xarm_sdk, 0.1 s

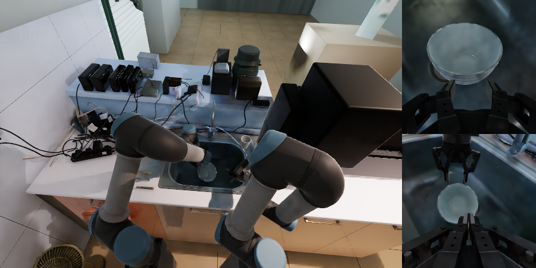R 436 -136 45, 53 56 -64, 78 -61 11, 1. L 540 47 -60, -17 -22 -96, -80 60 0, 46. Camera -122 6 973, 67 3 -74, 8 -100 2
right.set_servo_cartesian([435.7, -135.6, 44.8, 170.0, -49.8, 59.5])
right.set_gripper_position(14)
left.set_servo_cartesian([539.9, 46.7, -60.5, 179.9, -16.3, -126.5])
left.set_gripper_position(455)

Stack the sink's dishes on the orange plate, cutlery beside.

right.set_gripper_position(0)
left.set_servo_cartesian([538.9, 46.5, -53.6, 180.2, -16.1, -126.9])
left.set_gripper_position(456)
